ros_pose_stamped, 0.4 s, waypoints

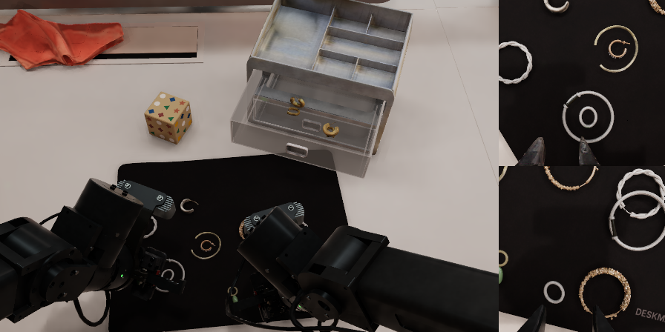R 254 -62 52, 37 12 -92, 32 -95 0, 28. L 286 131 65, 41 -19 -89, -42 -91 0, 24. Camera 0 -13 713, 56 -1 -83, -2 -100 -1
right_pose: {position: {x: 0.2537, y: -0.0619, z: 0.0524}, orientation: {x: -0.967, y: -0.160, z: -0.194, w: 0.030}}
right_gripper: {position: 0.0277}
left_pose: {position: {x: 0.2857, y: 0.1314, z: 0.0647}, orientation: {x: 0.950, y: -0.207, z: 0.229, w: 0.050}}
left_gripper: {position: 0.0240}

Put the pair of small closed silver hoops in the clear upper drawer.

right_pose: {position: {x: 0.2373, y: -0.0534, z: 0.0340}, orientation: {x: -0.963, y: -0.169, z: -0.206, w: 0.034}}
right_gripper: {position: 0.0270}
left_pose: {position: {x: 0.2778, y: 0.1137, z: 0.0408}, orientation: {x: 0.953, y: -0.204, z: 0.217, w: 0.048}}
left_gripper: {position: 0.0239}
